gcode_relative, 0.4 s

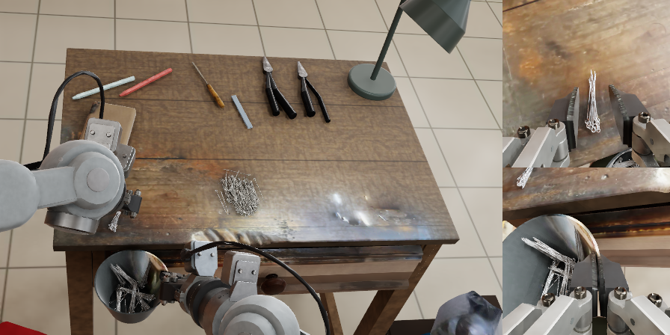R 574 104 -23, 55 49 -67, 42 -86 -29, 5. L 644 203 24, 53 2 -85, 6 -100 1, 26. Camera 2 -1 874, 69 2 -73, 19 -97 16

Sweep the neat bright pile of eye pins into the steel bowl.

T1 G91 G1 X0.0 Y0.0 Z0.0 A0.0 B0.0 C0.0 S0.0
T2 G91 G1 X0.4 Y-0.6 Z-6.4 A0.0 B0.0 C0.0 S25.7
